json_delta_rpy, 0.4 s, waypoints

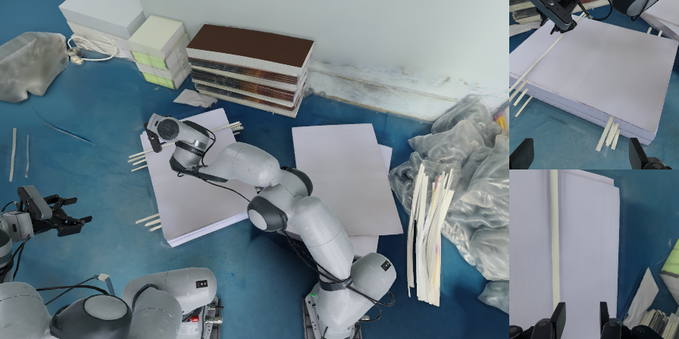R 664 369 197, 55 21 -81, 75 30 59, 36. L 249 573 355, 52 -50 -69, -70 -72 0, 89. Camera -86 21 1237, 47 0 -88, -1 -100 -1

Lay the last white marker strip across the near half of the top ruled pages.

{"right": {"position": {"x": -7.2, "y": -5.6, "z": 0.7}, "rotation": {"roll": -0.2, "pitch": 1.3, "yaw": -0.3}, "grip": 0.40}, "left": {"position": {"x": 0.0, "y": -0.2, "z": -0.2}, "rotation": {"roll": -0.1, "pitch": 0.0, "yaw": 0.0}, "grip": 0.99}}
